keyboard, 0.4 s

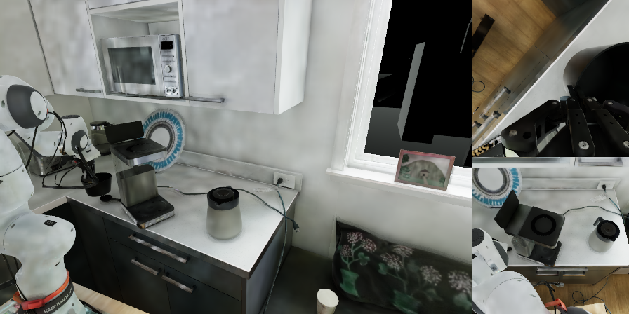R -694 548 1057, -7 98 18, -23 -19 95, 5. Camera 693, -1 37 93, 100 1 0

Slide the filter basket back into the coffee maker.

> d22 r10 s41 q4 x5
